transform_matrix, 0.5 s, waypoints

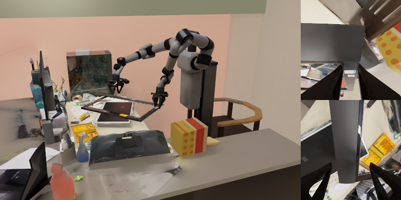R 491 -221 251, 10 20 -98, 73 65 20, 80. L 278 94 223, 23 22 -95, -66 75 1, 29. Camera 917 1697 901, -32 -88 -34, -94 34 0
right matrix: -0.677 0.730 0.099 0.491 0.732 0.653 0.195 -0.221 0.078 0.205 -0.976 0.251; gripper: 0.080
left matrix: -0.710 -0.665 0.234 0.278 -0.629 0.747 0.215 0.094 -0.318 0.005 -0.948 0.223; gripper: 0.029

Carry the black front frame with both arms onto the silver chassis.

right matrix: -0.674 0.731 0.103 0.490 0.734 0.649 0.198 -0.223 0.078 0.209 -0.975 0.218
left gripper: 0.000
